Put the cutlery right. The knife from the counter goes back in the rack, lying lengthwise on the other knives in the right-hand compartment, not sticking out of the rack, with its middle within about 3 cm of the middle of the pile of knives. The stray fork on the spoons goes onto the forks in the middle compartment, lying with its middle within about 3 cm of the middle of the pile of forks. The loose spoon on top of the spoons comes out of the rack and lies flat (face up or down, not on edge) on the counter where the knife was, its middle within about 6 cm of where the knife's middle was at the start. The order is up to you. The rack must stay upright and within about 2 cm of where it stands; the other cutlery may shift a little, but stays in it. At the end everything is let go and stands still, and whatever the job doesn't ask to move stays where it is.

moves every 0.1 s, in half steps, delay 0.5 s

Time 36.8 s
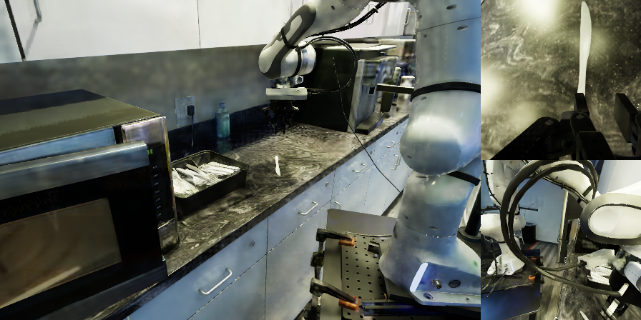C523 R535589518500600505400500504027e579473415

R500502507
R502502506
R500502507
R499502506
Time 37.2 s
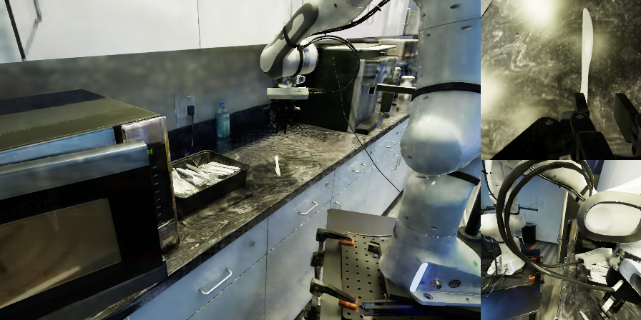C523 R535588516500600505400500504027e580472414

R499502506
R499502506
R498526511
R496552519
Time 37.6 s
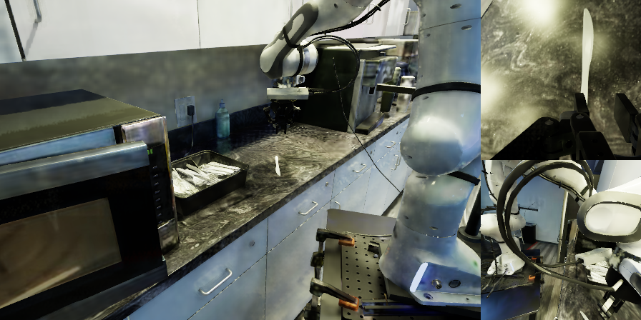C523 R536588516500600505400500504027e580472414

R496580524498502501500
R497600528
R494598528
R493598533
R489594535497500502500
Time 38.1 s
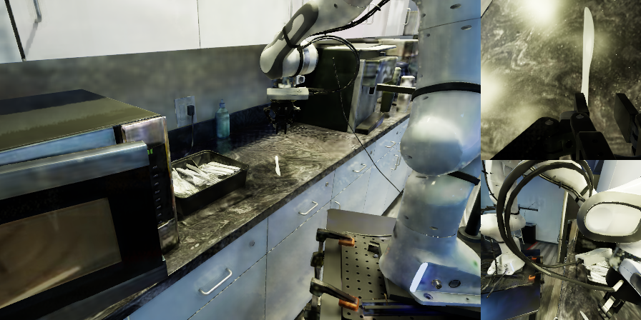C523 R536589517501600505400500504027e580473415

R487584536
R487576532496498505500
R487568527497498507500
R487558525497498507500
